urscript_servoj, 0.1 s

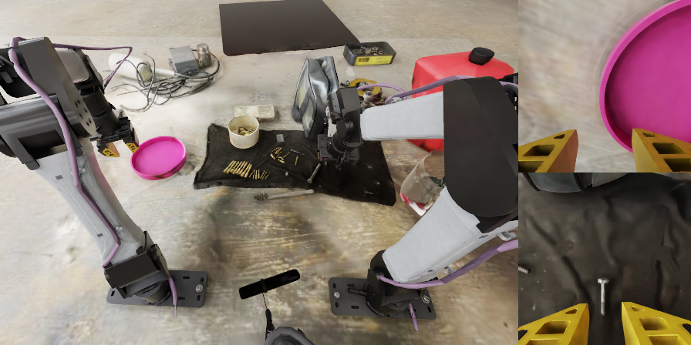R joints 12 93 49 -17 6 10, 362 -169 43, 49 -1 -87, 1 -100 1, 21. L joints 28 115 90 -66 0 4, 330 409 69, -1 0 -100, 42 -91 0, 36. Camera -107 5 553, 61 4 -79, 5 -100 -1
servoj([0.2163, 1.6292, 0.8535, -0.2928, 0.1130, 0.1785]) # right
rq_move(199) # right
servoj([0.4966, 2.0047, 1.5782, -1.1535, -0.0023, 0.0662]) # left
rq_move(158) # left

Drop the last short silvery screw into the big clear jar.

servoj([0.2255, 1.7014, 0.8193, -0.1820, 0.1274, 0.2203]) # right
rq_move(206) # right
rq_move(161) # left
